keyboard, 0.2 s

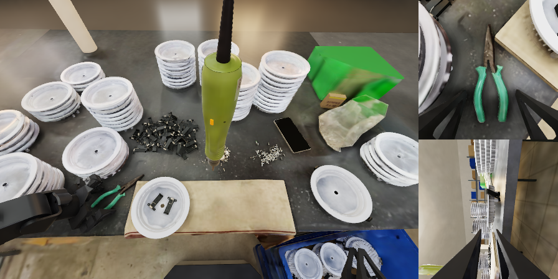R 401 503 -32, 19 0 98, 0 100 0, 25. L -321 525 103, 36 88 32, 67 0 -74, 88. Camera 539, 1 84 54, 100 -1 0

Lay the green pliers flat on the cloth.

L> x3
